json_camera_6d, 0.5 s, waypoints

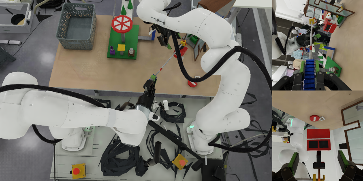R 224 -267 1131, 56 69 46, 64 -71 28, 82. L 88 -57 989, 34 -86 38, 23 47 85, 21. Camera 1178, 1 -37 -93
{"right": {"position": [0.224, -0.267, 1.131], "rotation": [-0.521, -0.139, 0.842, 0.642, -0.714, 0.279], "gripper": 0.082}, "left": {"position": [0.088, -0.057, 0.989], "rotation": [0.913, 0.206, -0.353, 0.225, 0.468, 0.855], "gripper": 0.021}}

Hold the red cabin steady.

{"right": {"position": [0.248, -0.239, 1.153], "rotation": [-0.525, -0.153, 0.837, 0.635, -0.725, 0.267], "gripper": 0.081}, "left": {"position": [0.088, -0.058, 0.989], "rotation": [0.913, 0.206, -0.353, 0.225, 0.467, 0.855], "gripper": 0.000}}
